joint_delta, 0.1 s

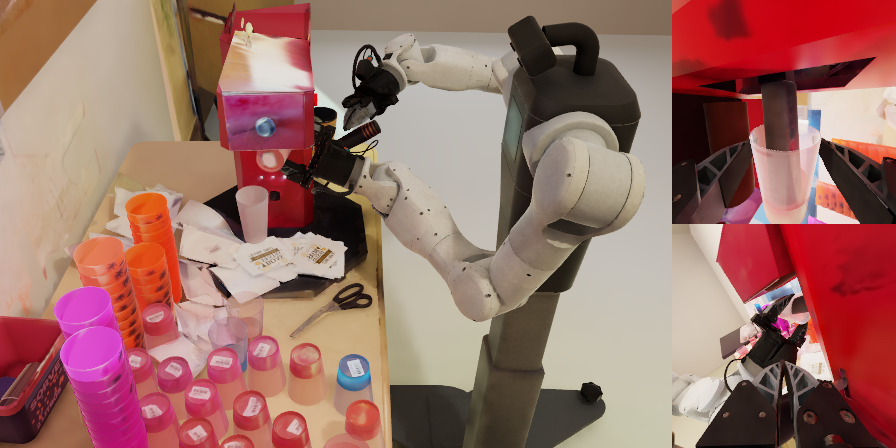R joints -128 -36 133 -117 64 34 54, 347 -247 298, 51 82 -24, 74 -57 -36, 0. L joints 73 -101 -34 -81 97 53 5, 489 -141 321, 93 -6 37, 37 1 -93, 68. Camera 325 980 965, 3 -80 -60, -100 -4 0

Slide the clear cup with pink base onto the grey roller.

L497494504508506503497490
